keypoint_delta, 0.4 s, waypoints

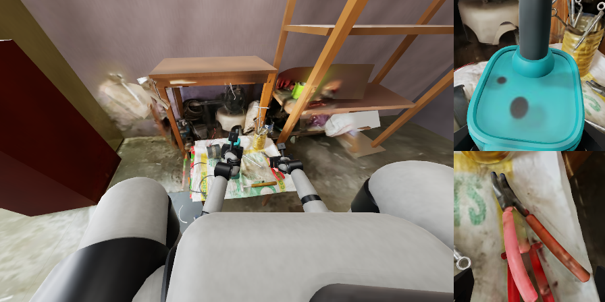R 332 624 527, 10 67 74, 98 -18 3, 89. L 43 482 498, 23 35 91, 97 0 -25, 55. Base. Camera 755, 0 72 70, 100 0 0

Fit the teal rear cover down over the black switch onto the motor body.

R500500500496501500504499500 L506501500461502509540501489 B500500500
